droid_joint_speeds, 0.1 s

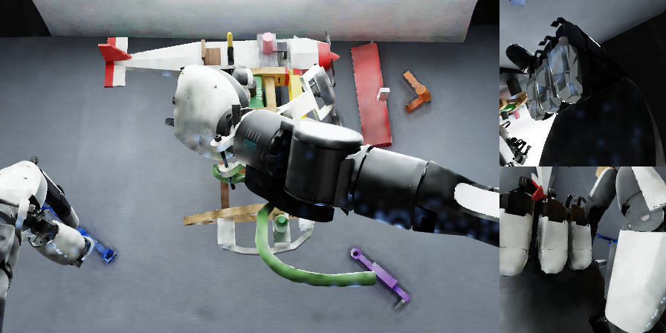R joints -14 -94 76 -53 -24 -60, 519 52 147, 14 -14 -98, -54 -84 4, 1, tips 38 85 66, 40 59 70, 25 72 4, 40 72 -9, 54 69 -26. L joints 41 -40 42 -104 -45 112, 390 265 98, 26 -71 -65, 84 50 -21, 25, tips 30 -94 69, 31 -45 69, 17 -69 6, 31 -69 -8, 46 -70 -20. Camera 169 52 745, 44 0 -90, 0 -100 0

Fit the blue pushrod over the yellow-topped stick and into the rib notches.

[0.00, 0.00, 0.00, 0.00, 0.00, 0.00, 0.96, 0.000, 0.000, 0.000, 0.000, 0.000, 0.000, 0.000, 0.000, 0.000, 0.000, 0.000, 0.000, 0.000, 0.000, 0.000, 0.09, -0.53, 0.19, 0.04, -1.08, -0.35, 0.67, 0.000, 0.000, 0.000, 0.000, 0.000, 0.000, 0.000, 0.000, 0.000, 0.000, 0.000, 0.000, 0.000, 0.000, 0.000]
